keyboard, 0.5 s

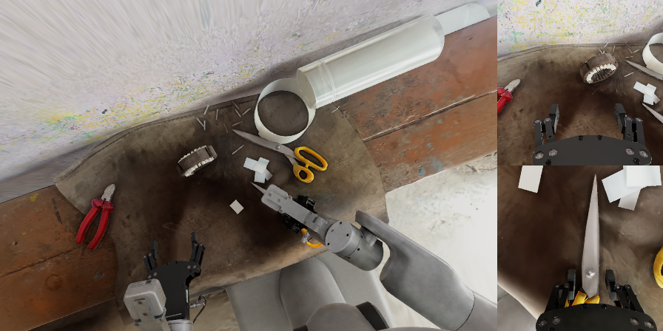R 108 752 -54, -29 94 19, 52 0 85, 37. L -140 562 -107, -16 57 81, 98 -2 21, 69. Camera 767, 0 100 8, 100 0 0

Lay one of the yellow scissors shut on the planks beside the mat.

R> a3 r2 w2 x1
